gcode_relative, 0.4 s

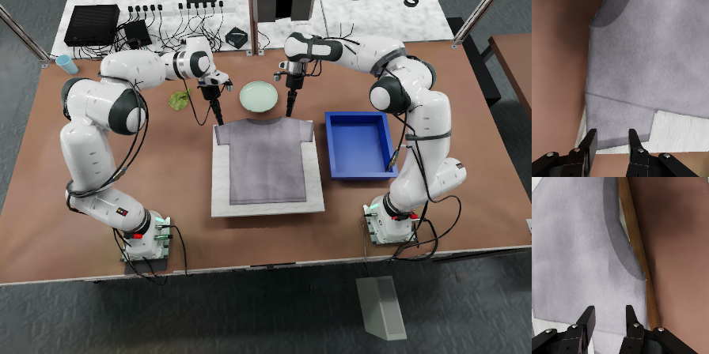R 447 -127 150, -59 18 -78, 76 -21 -62, 36. L 432 190 142, -48 -14 -86, -83 -24 50, 37. Camera -286 29 1193, 38 -2 -93, -7 -100 0

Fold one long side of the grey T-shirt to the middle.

T1 G91 G1 X-1.3 Y-7.7 Z39.8 A-5.7 B-5.1 C-13.6 S35.9
T2 G91 G1 X4.4 Y20.1 Z58.5 A-8.2 B-5.9 C-2.4 S36.2
